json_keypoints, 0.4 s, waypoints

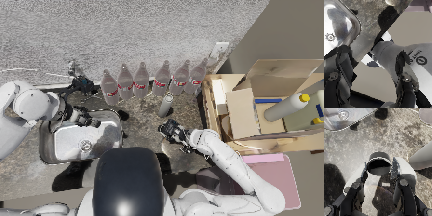R 357 -185 125, 41 72 -55, 87 -49 1, 37. L 331 113 429, 2 -51 -86, -56 -72 41, 65. Camera 102 -21 1194, 32 -15 -94, -8 -99 13
{"right": {"points": [307.5, -271.5, 191.7, 332.1, -170.7, 125.0, 382.0, -198.8, 125.4]}, "left": {"points": [329.2, 174.1, 532.6, 307.0, 82.7, 446.8, 355.1, 143.8, 411.7]}}

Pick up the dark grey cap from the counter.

{"right": {"points": [309.0, -282.7, 208.5, 360.2, -175.9, 186.8, 377.5, -186.0, 187.2]}, "left": {"points": [329.5, 173.9, 532.6, 307.0, 82.3, 446.8, 355.6, 144.0, 411.5]}}
